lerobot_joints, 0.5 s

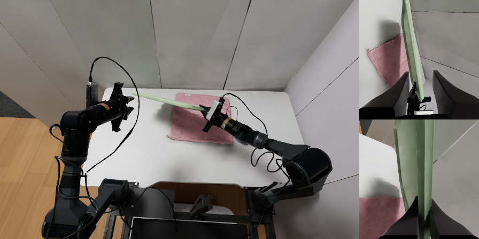R joints 32 90 -39 -25 -36 -26, 345 -32 249, 67 71 -22, 64 -40 66, 9. L joints -1 54 -71 -18 63 -74, 252 240 400, 71 -30 -64, 62 -15 77, 34. Camera -124 48 953, 50 2 -87, 4 -100 0
{"right_j1.pos": 31.7, "right_j2.pos": 90.0, "right_j3.pos": -39.0, "right_j4.pos": -25.0, "right_j5.pos": -35.6, "right_j6.pos": -26.3, "right_grip.pos": 9, "left_j1.pos": -1.2, "left_j2.pos": 53.7, "left_j3.pos": -70.5, "left_j4.pos": -17.5, "left_j5.pos": 63.2, "left_j6.pos": -74.0, "left_grip.pos": 34}

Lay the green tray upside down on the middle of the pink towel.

{"right_j1.pos": 16.6, "right_j2.pos": 88.8, "right_j3.pos": -44.9, "right_j4.pos": -54.2, "right_j5.pos": -43.9, "right_j6.pos": -26.6, "right_grip.pos": 0, "left_j1.pos": -1.7, "left_j2.pos": 54.3, "left_j3.pos": -68.9, "left_j4.pos": -17.0, "left_j5.pos": 63.8, "left_j6.pos": -73.5, "left_grip.pos": 35}
